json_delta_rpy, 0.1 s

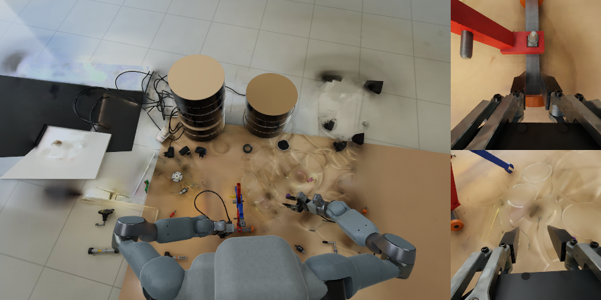R 356 -295 89, 34 64 -69, 79 -60 -16, 42. L 222 13 17, 0 -51 -86, -100 0 0, 18. Camera 66 52 1517, 40 -2 -92, -5 -100 0

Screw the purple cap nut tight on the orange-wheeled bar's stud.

{"right": {"position": {"x": 0.7, "y": -12.5, "z": -3.2}, "rotation": {"roll": -1.1, "pitch": -0.9, "yaw": -1.7}}, "left": {"grip": 0.00}}
